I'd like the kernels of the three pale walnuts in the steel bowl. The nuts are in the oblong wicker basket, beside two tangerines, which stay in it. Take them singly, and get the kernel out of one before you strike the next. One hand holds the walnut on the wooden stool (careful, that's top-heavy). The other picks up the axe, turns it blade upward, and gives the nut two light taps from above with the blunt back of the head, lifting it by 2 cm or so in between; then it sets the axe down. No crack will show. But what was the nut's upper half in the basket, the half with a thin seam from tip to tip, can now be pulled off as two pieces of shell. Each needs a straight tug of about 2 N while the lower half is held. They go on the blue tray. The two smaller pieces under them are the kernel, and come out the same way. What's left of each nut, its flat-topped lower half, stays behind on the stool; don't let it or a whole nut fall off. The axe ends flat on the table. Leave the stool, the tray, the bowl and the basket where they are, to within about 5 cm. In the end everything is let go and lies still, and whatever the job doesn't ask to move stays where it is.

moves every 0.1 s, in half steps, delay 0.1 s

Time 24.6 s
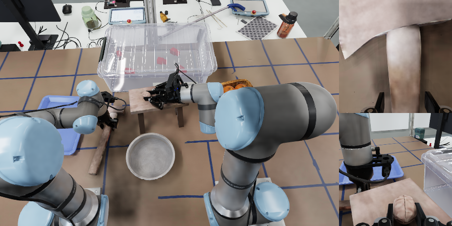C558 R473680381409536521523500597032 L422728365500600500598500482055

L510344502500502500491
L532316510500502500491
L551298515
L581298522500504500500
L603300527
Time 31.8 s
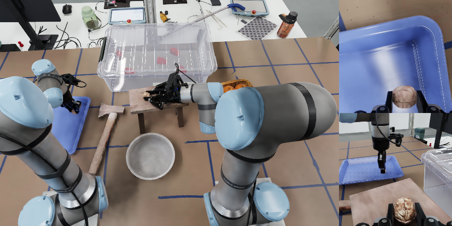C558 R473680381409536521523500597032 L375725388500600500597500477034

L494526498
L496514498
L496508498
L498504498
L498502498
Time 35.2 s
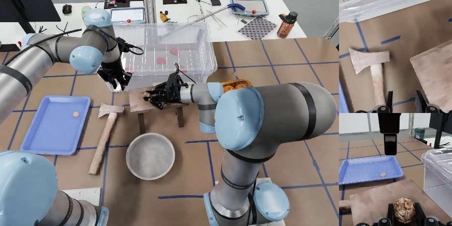C558 R473680381409536521523500597032 L449669384500600499597500477033

L657468488
L627500490
L586532492
L554552495
L532564498
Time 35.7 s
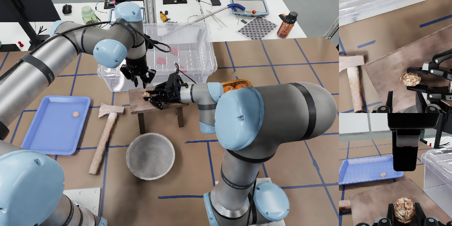C558 R473680381409536521523500597032 L470665382500600499597500477033

L518574497
L510568497
L506562496
L506550498
L504540498
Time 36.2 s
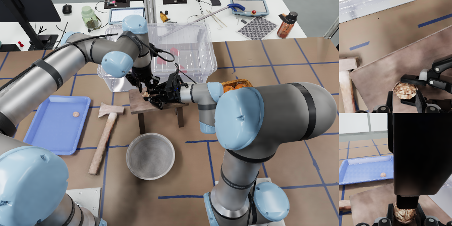C558 R473680381409536521523500597032 L473675382500600499597500477033

L504528498
L504518498
L504510498
L504506498
L504502498
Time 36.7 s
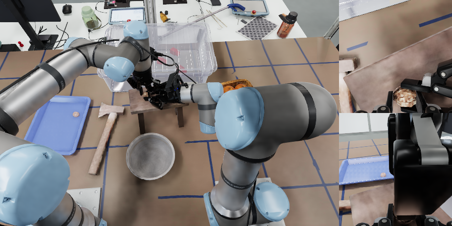C558 R473680381409536521523501597032 L473679382500600500597500477033

L504502498
L502500498500500500467
L502498498500500500467
L502498498500500500467
hold
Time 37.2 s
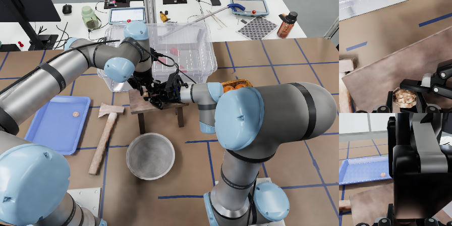C558 R473680381409536521523501597032 L473679382500600499597500477030

L500494498500500500473
L500494498500500500473
L500494498500500500473
L500494498
L500494498
L500494498
L500494498
L500494498
L500488498
L500482500
L500468500
L500454500
L502438500
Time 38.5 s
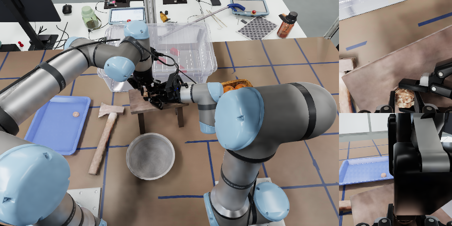C558 R473680381409536521523501597032 L474678382500600499597500477027

L502426500
L502430500
L502436500
L500452500
L500466500
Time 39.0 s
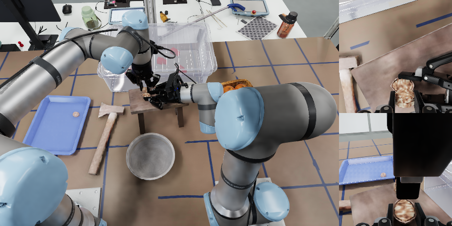C558 R473680381409536521523500597032 L474670382500600499597500477027

L500478500
L500484500
L500488500
L500492500
L500494500
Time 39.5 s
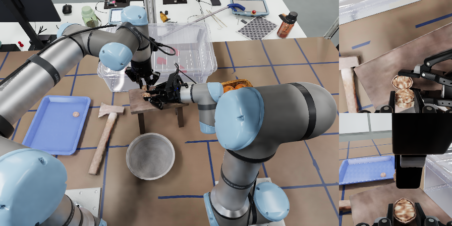C558 R473680381409536521523500597032 L474667382500600499597500477027

L500496500
L500496500
L500496500
L500496500
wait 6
R500498500500500500515
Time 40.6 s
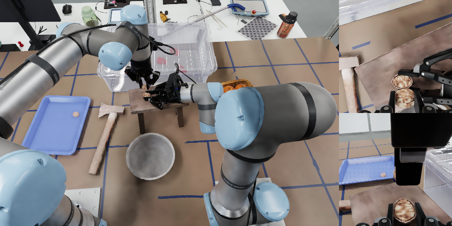C558 R473680381409536521523500597032 L474666382500600500597500477027

R500498500500500500515
R500498500500500500515
R500498500500500500515
R528488493500500500515
R557478485
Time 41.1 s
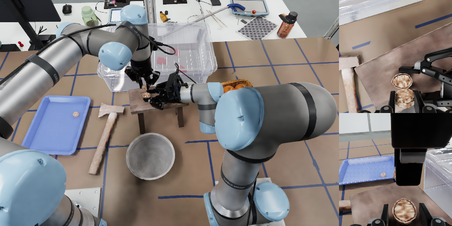C558 R473680381409536521523500597045 L474666382500600500597499477027

R589462478 L501506474
R611452476498502498500 L503510450
R645456481497510488500 L505530404500502500490
R671464487493520480500 L509548368502506500490
R693486494486534463500 L510568338502508500490
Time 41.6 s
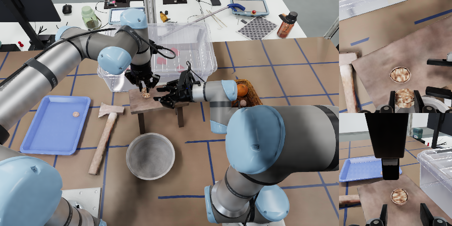C558 R487674379410538523525500597046 L474668377500600499597500476027

R708506498480546451500 L511582320500510500490
R716526501473556443500 L509594312500510500490
R722538503467562436500 L508600308500510500490
R724548505461566436500 L507604312500510500490
R726554509455568436500 L507604316500512500490
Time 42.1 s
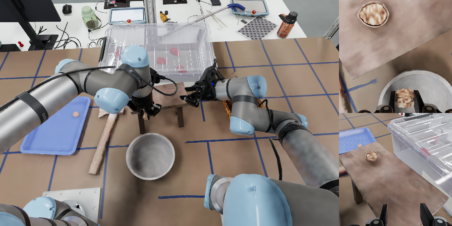C558 R517675380430561537547501588046 L476680351500600500596500472027

R726556511451568437500 L506600332500510500490
R726560511447570441500 L506594346500508500490
R726562513443570445500 L504582374500506500490
R724566513438570449500 L503572394
R722570513436568455500 L502558424
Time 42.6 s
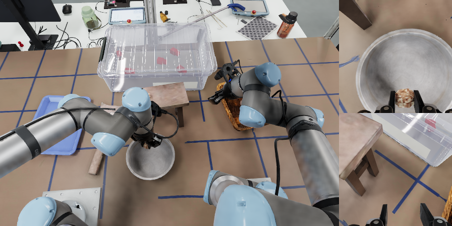C558 R551684382467588535576502565046 L477694326500600500594500467027

R720572513432568459500 L503546446
R708574512438560467500 L502532466
R698574512443554473500 L501520480
R672568511457540482500 L501510488
R652564510469530486500 L500506494
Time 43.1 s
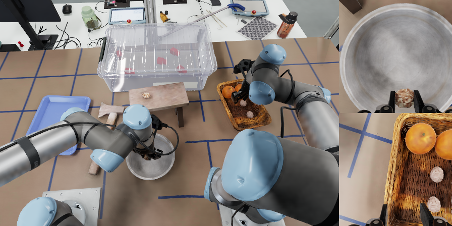C558 R582694384494599511593502536046 L477700319500600500594500466027

R618554508480518493500 L500502496
R592546507488512495500
R566538505494506498500
R550532507
R532522506
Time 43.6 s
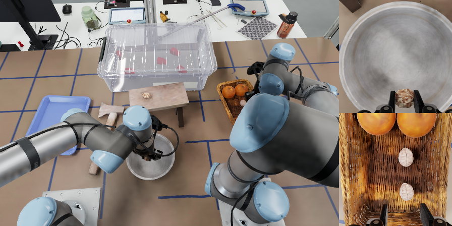C558 R599702385499600500597501526046 L477701318500600500594500466027

R520516503
R510510501
R506506500
R502504500
R502504498
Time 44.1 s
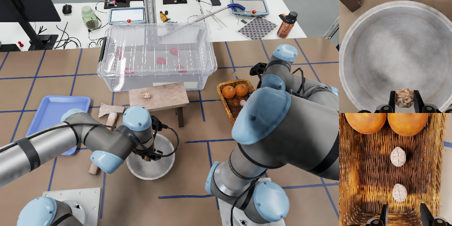C558 R602704386499600500597501526046 L477701318500600500594500466027

R502504498
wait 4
R498530496498488500500 L500528500
R498554494498478500500 L498554500
R499584490500466500500 L498590498
R497604488500458500500 L496618496
R497604490500466500500 L496624496
R498600492500476500500 L496624498
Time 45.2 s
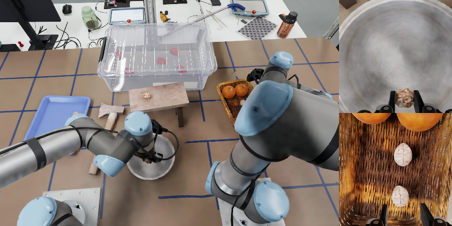C558 R603713385499600499593501537046 L477710318500600500594499466027

R498580494500486500500 L498606498
R498564496500494500500 L498590498
R498548498 L498570500
R500536500 L498554500
R500524500 L498536500500500500515
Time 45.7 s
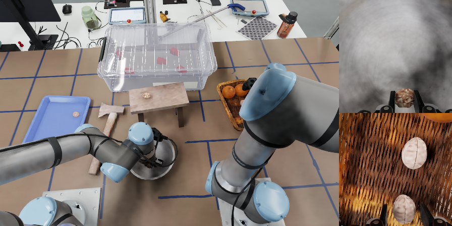C558 R602725384499600499590501544046 L477725318500600500594499466027

R500514500 L498522500500500500515
R500506500500500500460 L498512500500500502515
R500502500500500500460 L498506500500500502515
R500500500500500500460 L498504500500500502514
hold
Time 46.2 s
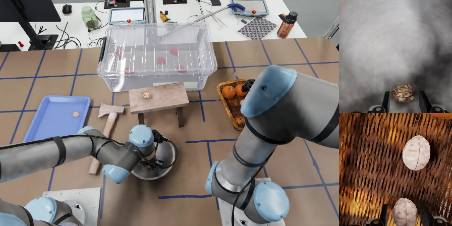C558 R602727384499600499590501544043 L477728317500600500594500466042

R500500502500500500461
R500500502500500500469
R500500502500500500469
R500500502500500500469
R500468502 L500472500
R500438502 L500442500
R494402502 L500404500500500500518
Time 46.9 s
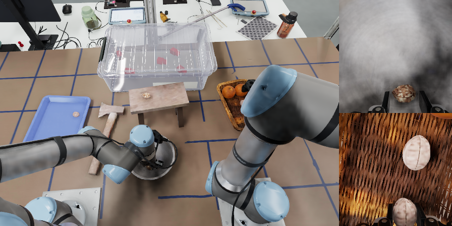C558 R602727383499600499590501544032 L477728317500600500594500466042

R488376501 L500378502500500498518
R452364502500494500490 L479370519500498498518
R416358500500488500490 L456370538500496498518
R376364500502478500490 L420390568500492498509
R348372498502470500490 L389408595500488500500
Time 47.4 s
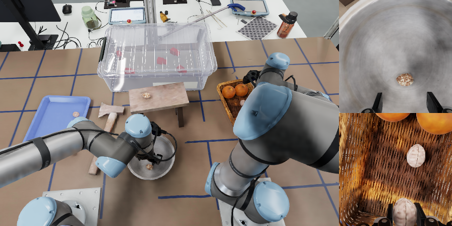C558 R598710384499600499589501546032 L475711319500600500594500467060

R326382499502464500490 L366434615500486500500
R314392499502458500490 L351454629500484500500
R304400498500456500490 L343472634500484500500
R300406498500454500490 L337484638500484500500
R296412496500454500490 L339494636500484500500
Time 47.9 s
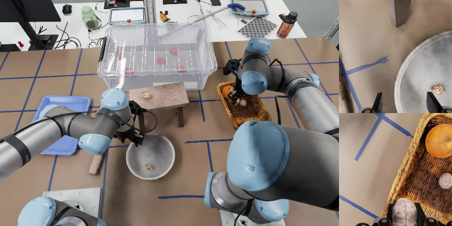C558 R572693384499600499578501562032 L456702337500600499596500474060

R294416496500454500490 L341502632500484500500
R292422496502454500490 L356506621500486500500
R290428495500454500490 L368510610502488500500
R288434495500454500490 L389510593502492500500
R286436495500454500490 L408510577502494500500
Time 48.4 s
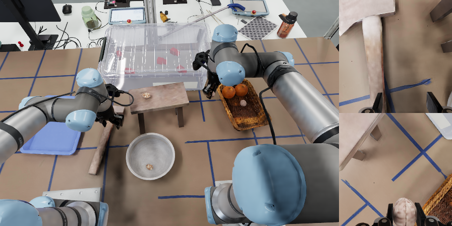C558 R542681384499600499561501579032 L433702356500600500598500481060

R284442495500454500490 L431508559
R284448495500456500490 L448506543
R288458495500462500490 L467504528
R294468496500468500490 L479502517
R318492495500478500490 L488500509
